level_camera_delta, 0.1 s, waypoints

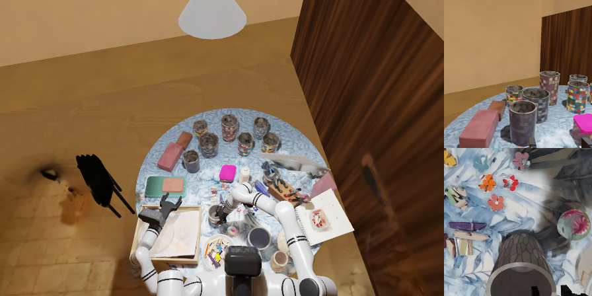R -38 1314 456, -34 94 -4, 27 6 -96, 32. L -257 1197 525, 29 28 92, 95 -1 -30, 62. Camera 1432, -1 83 56, 100 1 0

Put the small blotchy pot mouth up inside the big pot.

R500515500500499499501
